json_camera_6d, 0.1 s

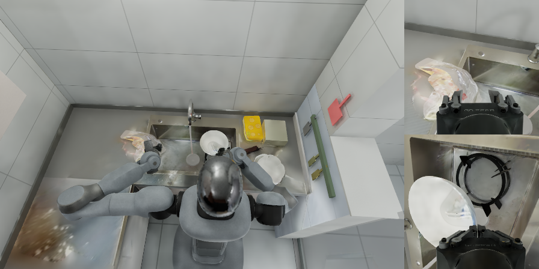R 92 137 1441, -32 9 94, 8 99 -7, 3. L -296 64 1358, -14 -24 96, 98 -18 10, 54. Camera 1590, 0 -50 -86
{"right": {"position": [0.092, 0.137, 1.441], "rotation": [0.943, -0.047, 0.330, 0.075, 0.994, -0.074], "gripper": 0.003}, "left": {"position": [-0.296, 0.064, 1.358], "rotation": [-0.150, -0.954, -0.258, 0.978, -0.181, 0.103], "gripper": 0.054}}

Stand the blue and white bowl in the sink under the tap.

{"right": {"position": [0.033, 0.122, 1.466], "rotation": [0.937, -0.069, 0.342, 0.099, 0.992, -0.073], "gripper": 0.000}, "left": {"position": [-0.297, 0.063, 1.358], "rotation": [-0.150, -0.954, -0.258, 0.978, -0.182, 0.103], "gripper": 0.054}}
